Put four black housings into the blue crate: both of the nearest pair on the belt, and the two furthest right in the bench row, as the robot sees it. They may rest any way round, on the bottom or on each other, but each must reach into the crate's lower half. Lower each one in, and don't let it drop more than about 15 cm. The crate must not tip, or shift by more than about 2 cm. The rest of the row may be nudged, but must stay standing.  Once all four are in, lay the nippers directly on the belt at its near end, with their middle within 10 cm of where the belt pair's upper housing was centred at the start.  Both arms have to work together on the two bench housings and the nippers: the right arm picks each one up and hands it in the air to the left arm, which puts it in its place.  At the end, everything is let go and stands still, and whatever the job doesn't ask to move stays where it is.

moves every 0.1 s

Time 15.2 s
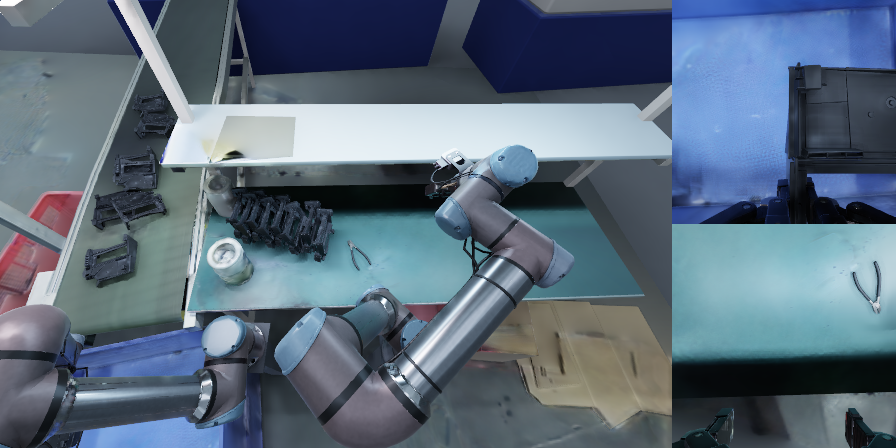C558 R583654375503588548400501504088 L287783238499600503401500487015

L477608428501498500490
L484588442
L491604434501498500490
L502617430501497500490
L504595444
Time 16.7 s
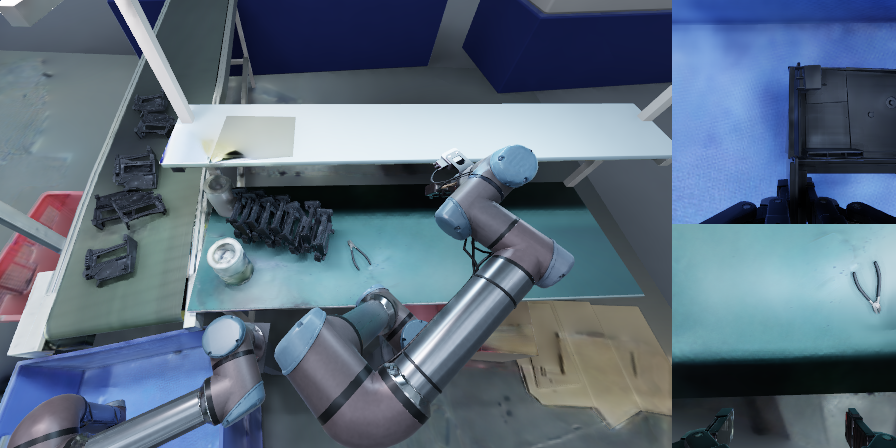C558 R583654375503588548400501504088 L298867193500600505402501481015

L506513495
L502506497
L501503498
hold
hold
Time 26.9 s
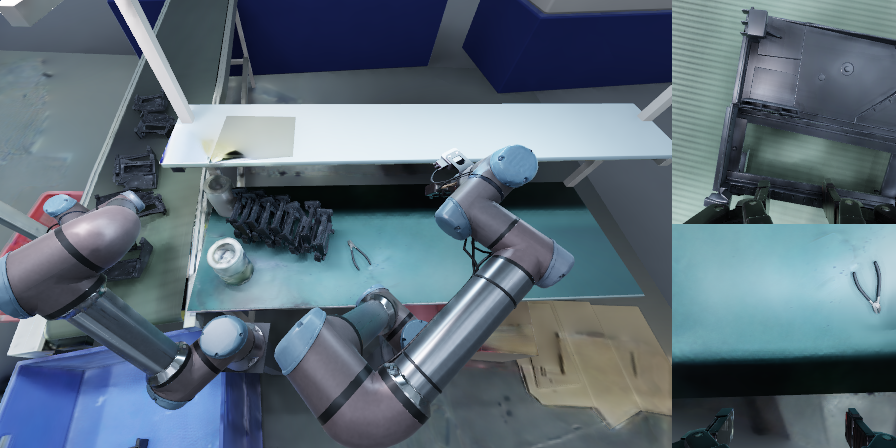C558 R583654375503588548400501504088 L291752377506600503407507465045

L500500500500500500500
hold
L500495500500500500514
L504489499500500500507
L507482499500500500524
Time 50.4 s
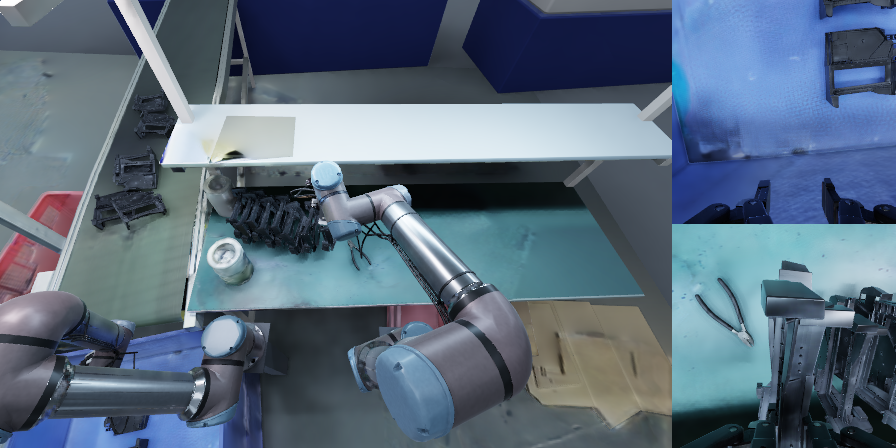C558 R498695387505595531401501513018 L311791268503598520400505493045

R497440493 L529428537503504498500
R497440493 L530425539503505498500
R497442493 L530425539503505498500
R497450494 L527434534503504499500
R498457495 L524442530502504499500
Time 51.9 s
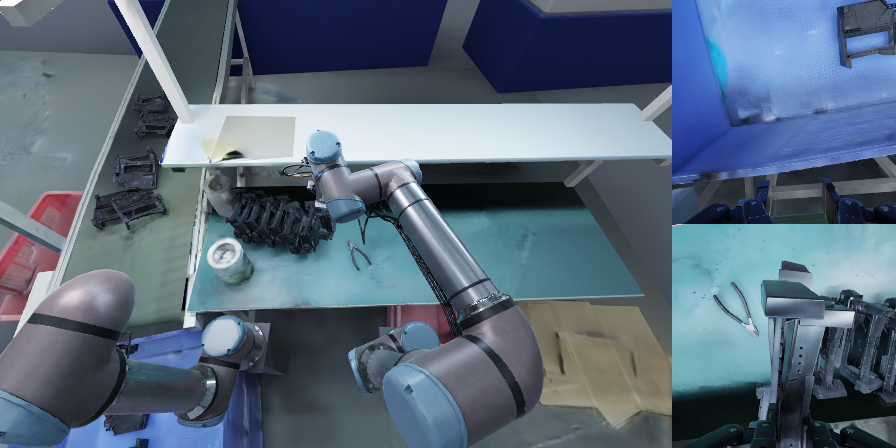C558 R497671385505595532401501513018 L324759284507597524400507500045

hold
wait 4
L500499503
L499493511501503499500
L497484524503507499500
L496471540506512498500
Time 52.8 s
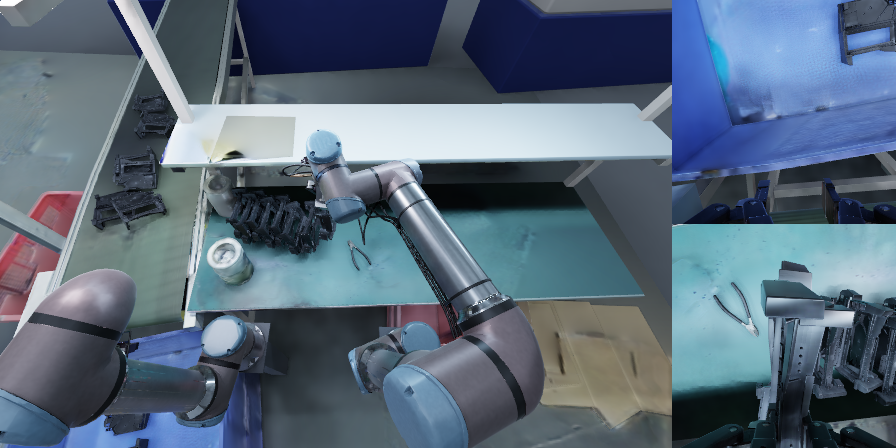C558 R497671384505595532401500513018 L324758286508597525400508503045

L496457557509517497500
L499443572511522496500
L505429586513526494500
L514416596515529493500
L514431576512523495500
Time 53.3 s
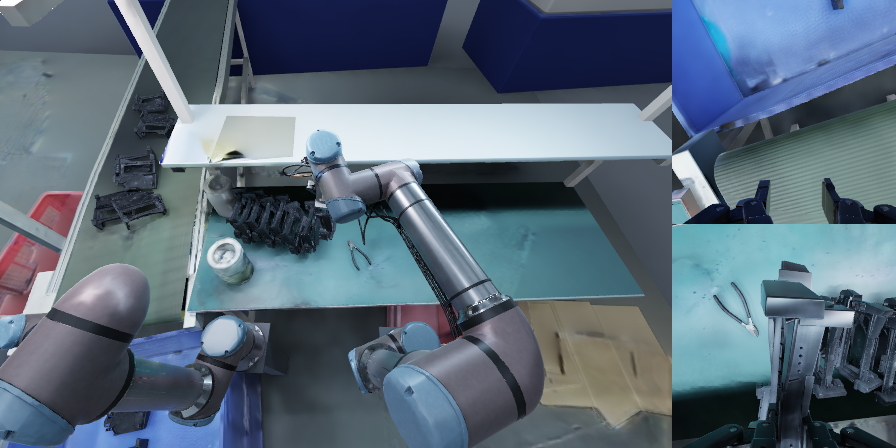C558 R497671384505595532401500513018 L324741308520593532404511526045

L523421580513524494500
L534411583514526493500
L530427566511521495500
L542413571512523494500
L554403571514525493500
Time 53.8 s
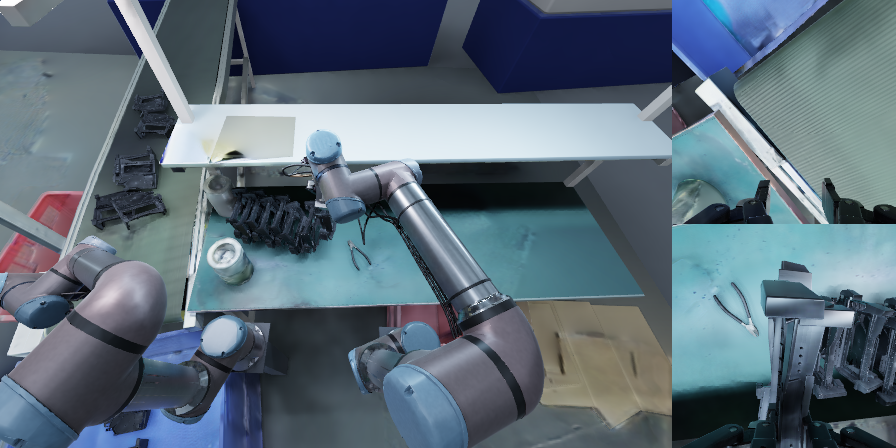C558 R497671384505595532401500513018 L333718331534586537414512550045

L546420556511520494500
L557408557513522493500
L567401554513523492500
L556420542511519494500
L565412539512520493500
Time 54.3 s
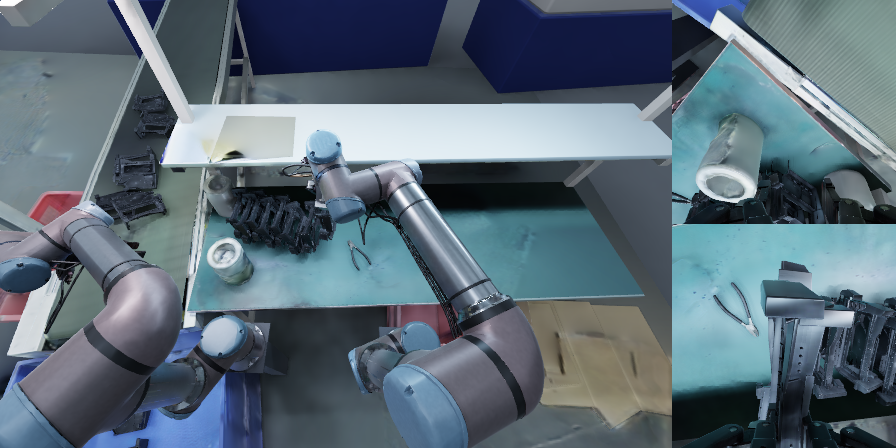C558 R497671384505595532401500513018 L350691348549578538429511570045

L571409534512520492500
L577404529512520492500
L579405523512520492500
L574414516511518493500
L563428510509515494500
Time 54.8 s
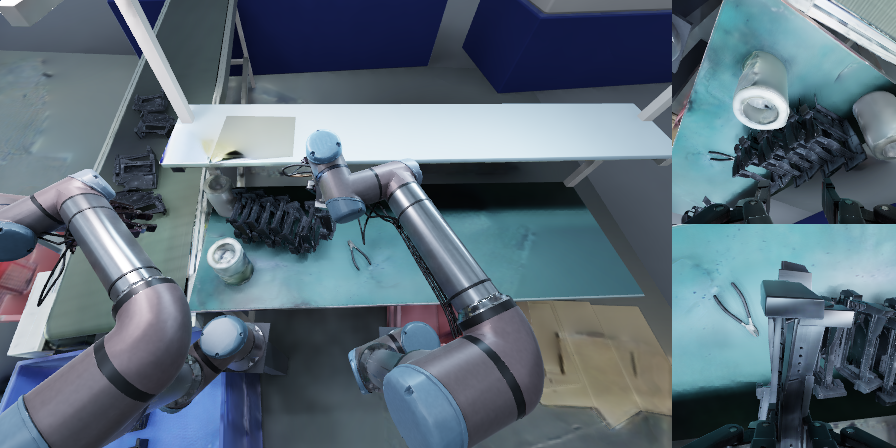C558 R497671384505595532401500513018 L372664356563569536445507583045

L547446505507511495500
L531465502504507497500
L518479500503504498500
L510489500
L505494500
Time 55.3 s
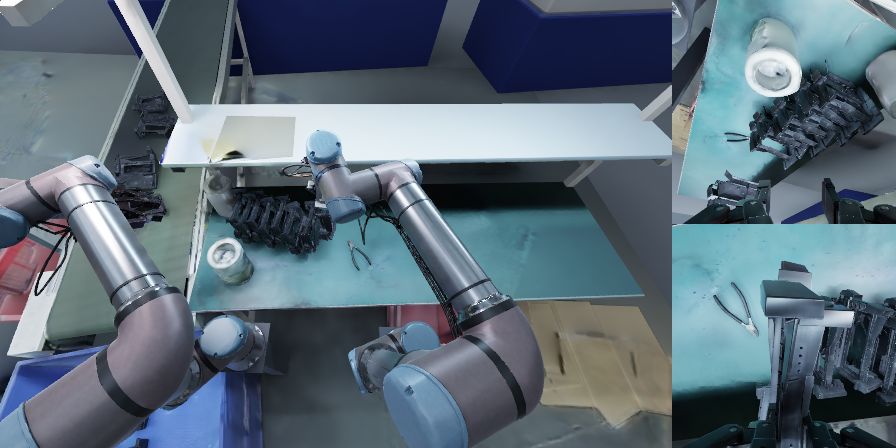C558 R497671384505595532401500513018 L381654357568565534452505587045

L503496500
L502497500
L501498500
hold
hold
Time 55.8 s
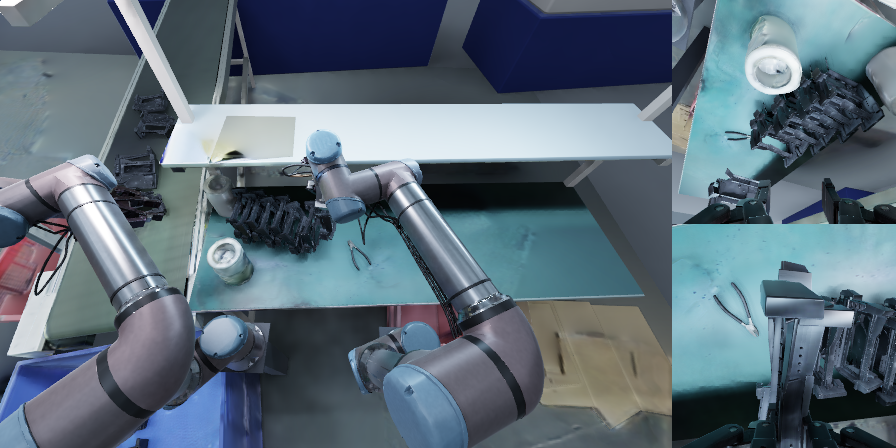C558 R497671384505595532401500513018 L381653357568565534452504588045

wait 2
R494501501500499501490
R479502501500497505490
R455505501499494511490
R427506500499490518490
R400506496497485525490
R376503489496481530490
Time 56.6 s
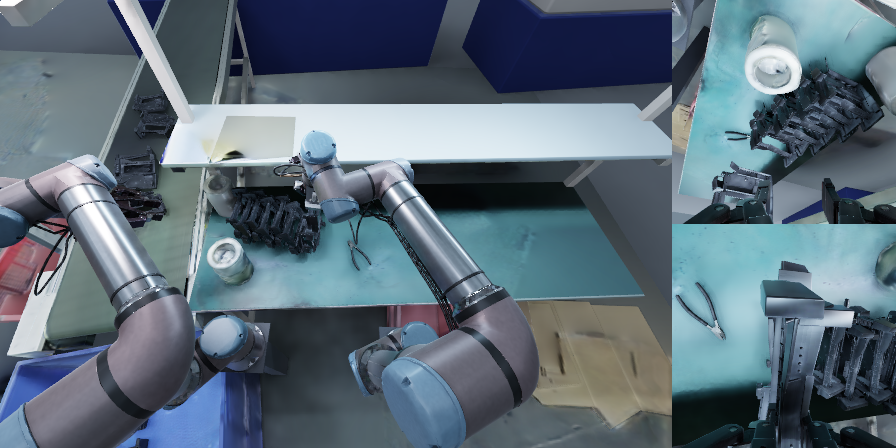C558 R482673384490595530401487506018 L381653357568565534452504588045

R398501490497484525490
R386497481496481528490
R378493472495479530490
R365488460493475534490
R392488465494480527490
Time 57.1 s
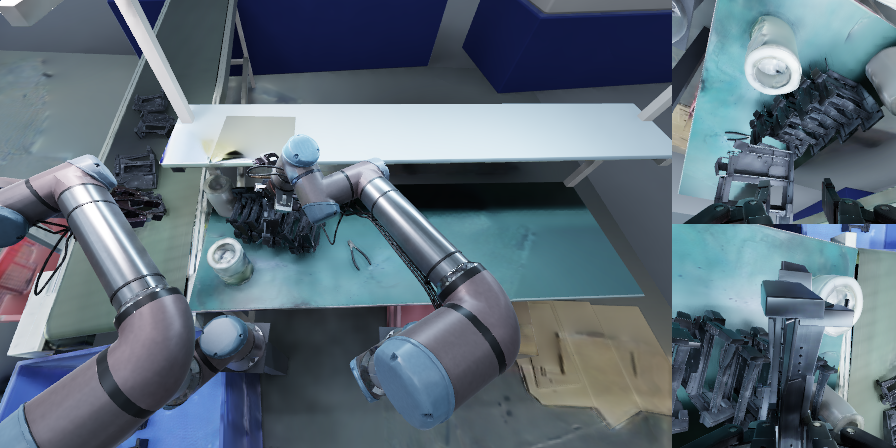C558 R450672380459589522409461489018 L381653357568565534452504588045

R392484456493478528490
R397480449493477528490
R399477442493476529490
R408476439493476528490
R423478444493479524490
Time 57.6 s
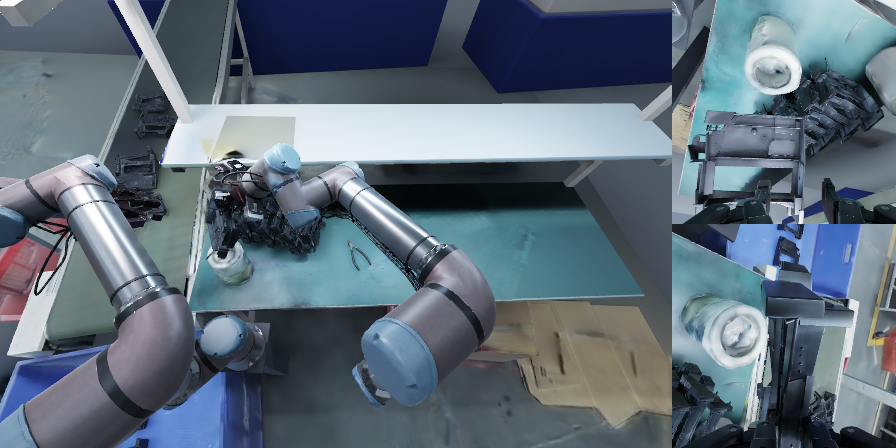C558 R415666364429571501432432472018 L381653357568565534452504588045

R444483455495484518490
R464488470496489511490
R480493482498494506490
R490496490499497503490
R495498495
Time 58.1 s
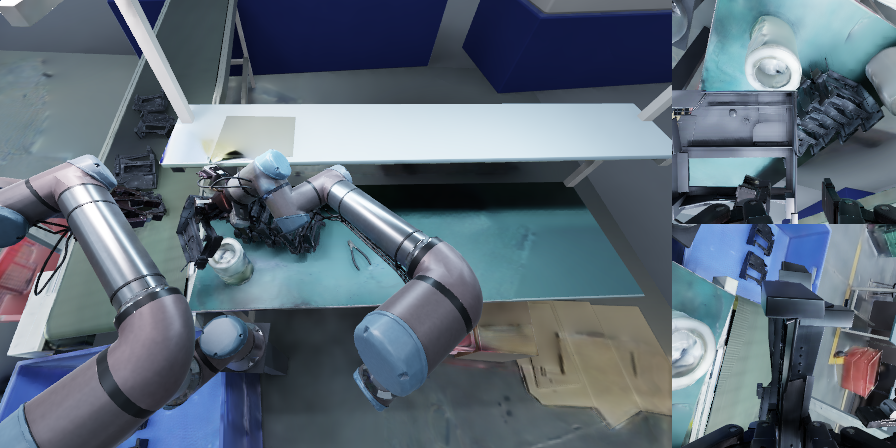C558 R404663355422562490444424468018 L381653357568565534452504588045

R497499498
R498500499
hold
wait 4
L504504502
L514514509
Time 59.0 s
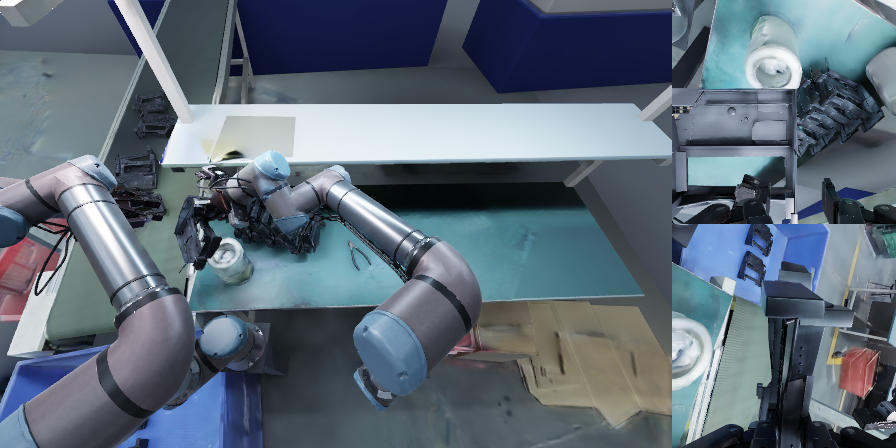C558 R403662354422561490444423467018 L382654357568565534452504588045

L527526516500500499500
L540537521500500498500
L547541522
L543536518501500497500
L532526512
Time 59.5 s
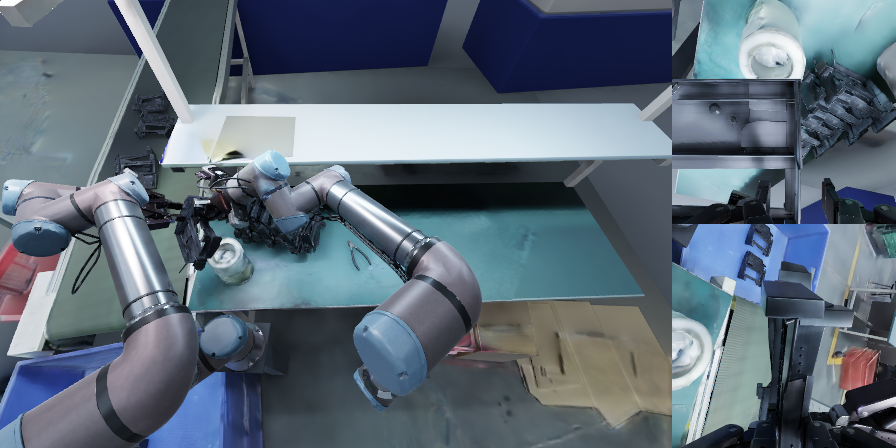C558 R403662354422561490444424467018 L391662362569564534452505588045

L520516506
L511508503
L505504501
L502502501
hold
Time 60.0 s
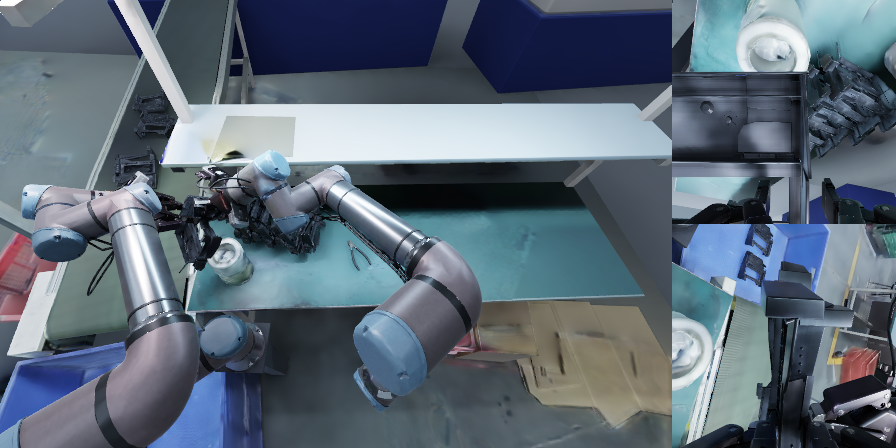C558 R403663354422561490444424467018 L396666364570562535452505588045

hold
hold
hold
L500499500500500500460
L500499500500500500460
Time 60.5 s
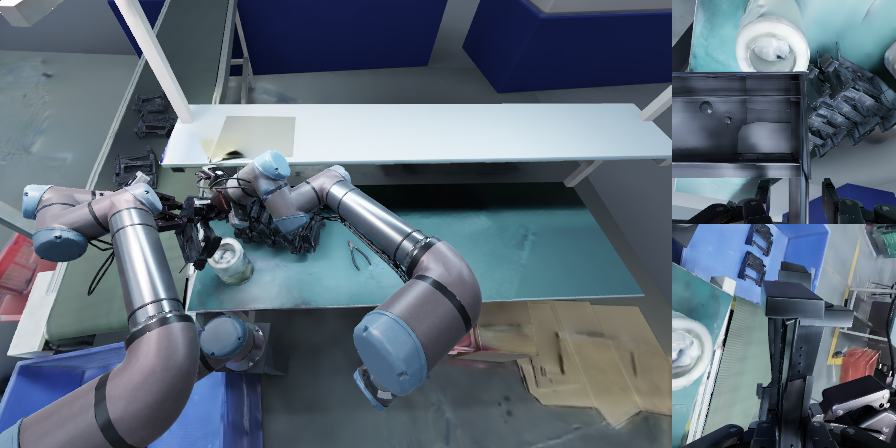C558 R403663354422561490444424467018 L396667364570562535452505588045

L500499500500500500460
hold
L500499500500500500464
L500499500500500500478
L500499499499500500486
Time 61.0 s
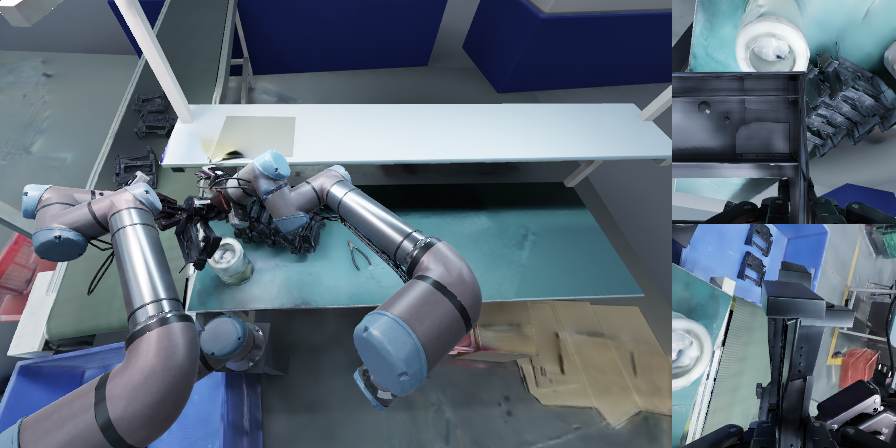C558 R403662354422561490445423467018 L396666364570562535452505588014

L500499500499500500486
L500500500500500500486
hold
hold
hold
R501501501500500500525
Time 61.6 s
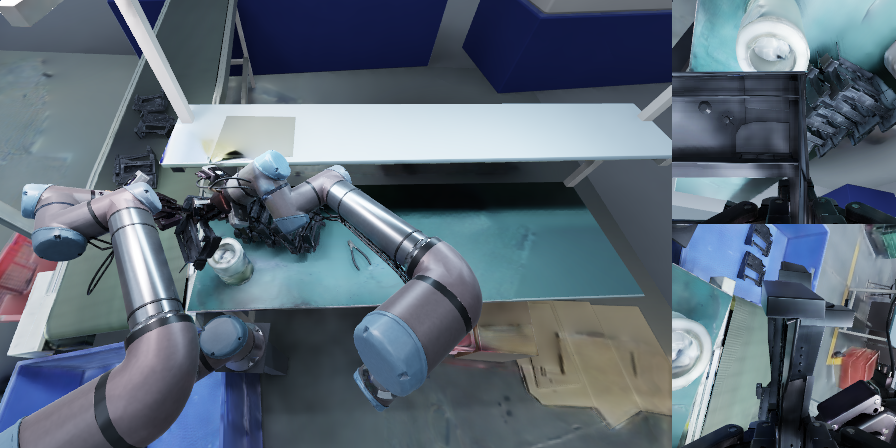C558 R403662354422561490445423467018 L396666364570563535452505588014

R501500501500500500525
R501500501500500500525
R502500501500500500525
R509493501500500500515
R517487502
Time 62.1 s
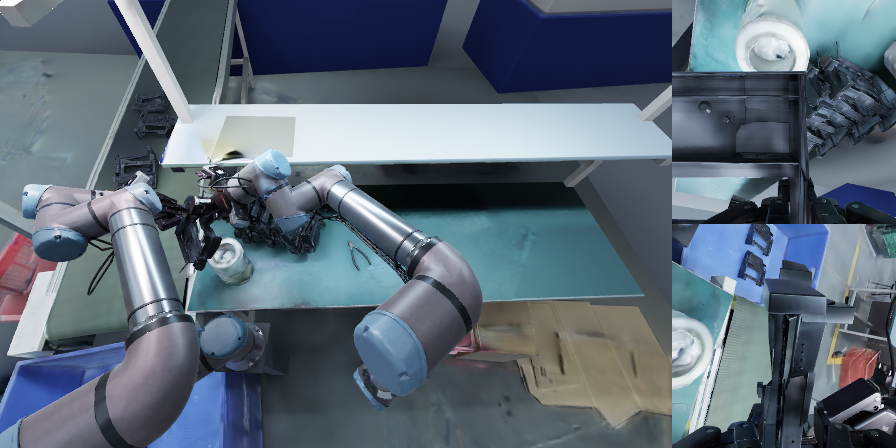C558 R404662355422561490445424467043 L396666364570562535452505588014

R531475503
R543466505
R545465505
R544466505
R535473504
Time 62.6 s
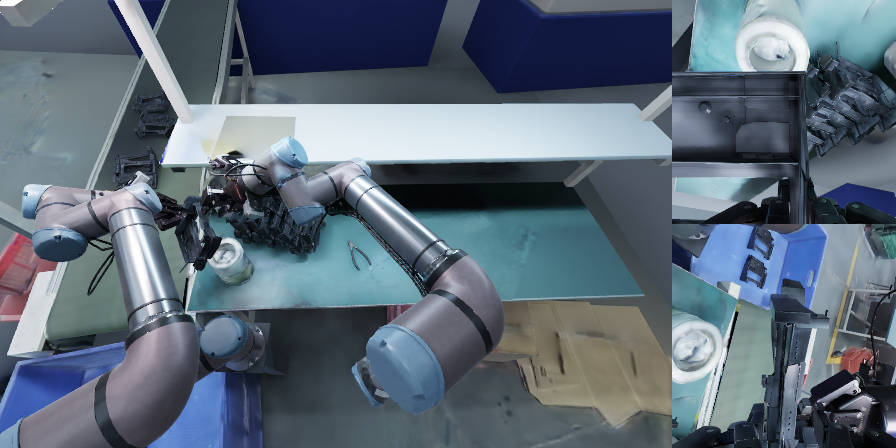C558 R415653356422561490444424467043 L396666364570562535452505588014

R527479503
R517485502
R510490501
R505494500
R502496500
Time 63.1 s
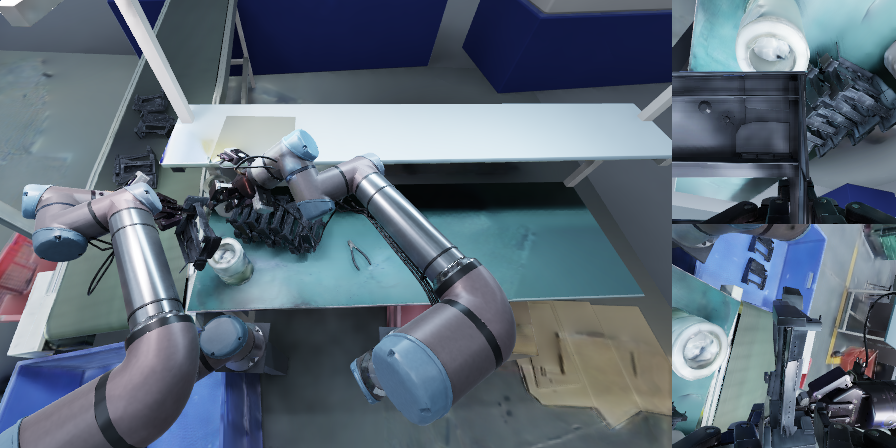C558 R420649357422561490444424467043 L396666364570562535452505588014

R501498500
hold
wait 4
L494504499499499501490
L476517498498496503490
L449536494496491505490
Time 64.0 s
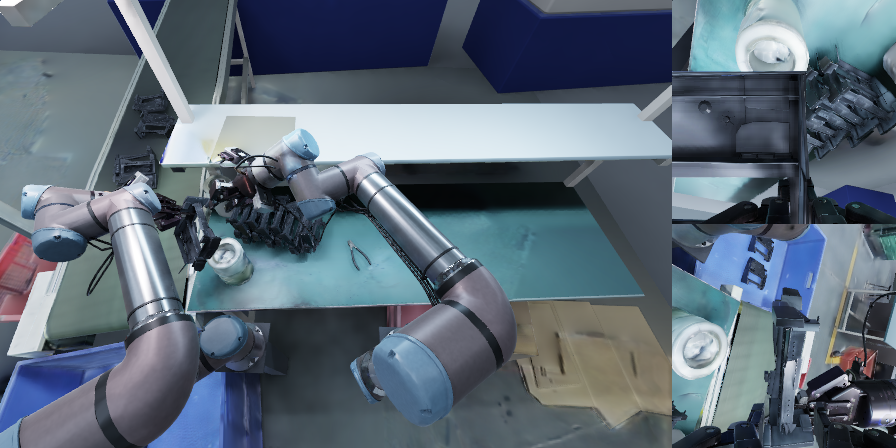C558 R421649357422561490445423467043 L395667364569563535452505587014

L417559485494486508490
L387583468492481511490
L404571470493484509490
L389586449491481510490
L419565457493486507490
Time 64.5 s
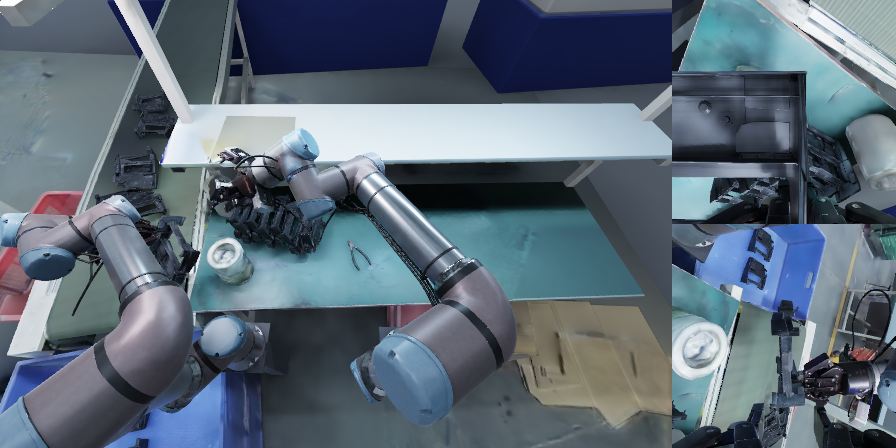C558 R421648357421561490445423467043 L366688357556572541437505577014

L404583432490482509490
L429565444492486506490
L415584415489482507490
L437566431491487505490
L429584401488483506490
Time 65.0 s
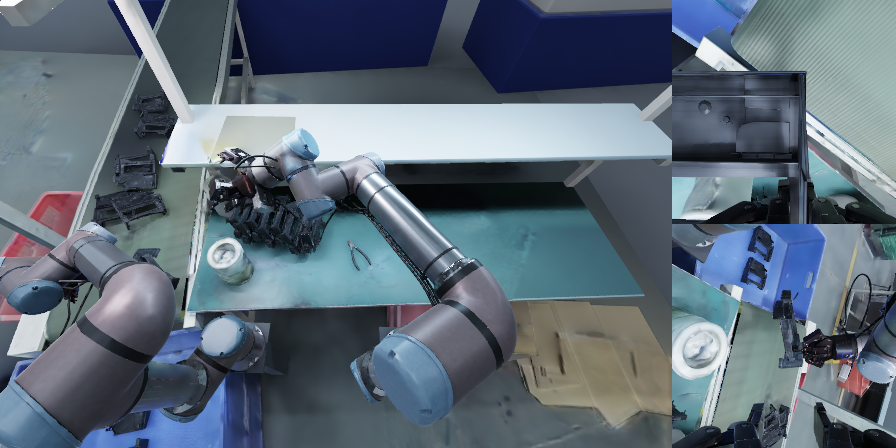C558 R421649357421561490445423467043 L341710337543580542424507565014

L449565421491487504490
L447581393488484504490
L463562416491488503490
L465575392489485502490
L477557417491489501490
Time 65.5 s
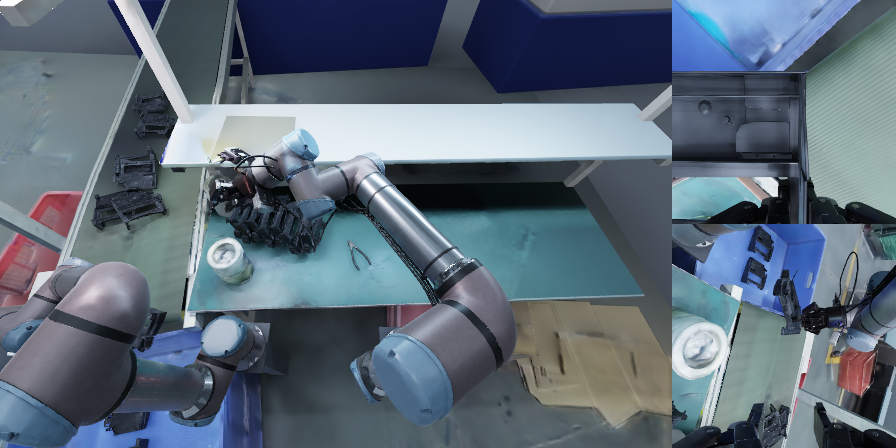C558 R421649357422561490445423467043 L326731309534586539415510552014

L482567399490487501490
L491569393489487500490
L496555414492489500490
L501551418492490499490
L504539437494492499490
